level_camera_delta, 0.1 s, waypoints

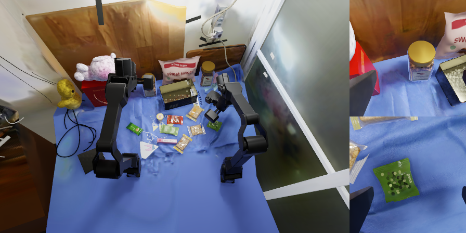R 229 851 488, 0 99 14, 70 -10 71, 86. L -180 664 555, 3 64 77, 100 2 -6, 86. Camera 963, 0 88 48, 100 0 0

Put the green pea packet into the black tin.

R488533476478472497500 L500500500
